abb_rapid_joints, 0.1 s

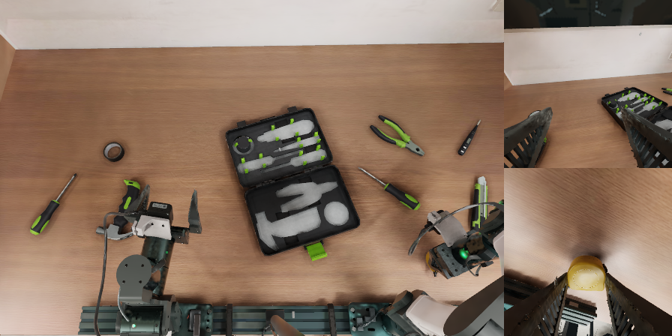R joints -44 81 38 -50 0 -69, 128 -381 34, -6 5 -100, 39 -92 -7, 51. L joints 1 0 2 -5 7 3, 244 226 197, 99 -13 -8, -13 -99 -5, 94. Camera 38 45 886, 35 2 -93, 0 -100 -2
T_ROB_R: MoveAbsJ [-44.5,81.5,37.6,-50.2,-0.1,-68.8], vmax, fine, tool0;
T_ROB_R: g_MoveTo 50.7;
T_ROB_L: MoveAbsJ [0.9,0.2,2.0,-5.1,7.0,2.7], vmax, fine, tool0;
T_ROB_L: g_MoveTo 94.4;

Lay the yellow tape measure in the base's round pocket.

T_ROB_R: MoveAbsJ [-37.3,74.5,43.5,-58.5,-0.4,-69.8], vmax, fine, tool0;
T_ROB_R: g_MoveTo 10.0;
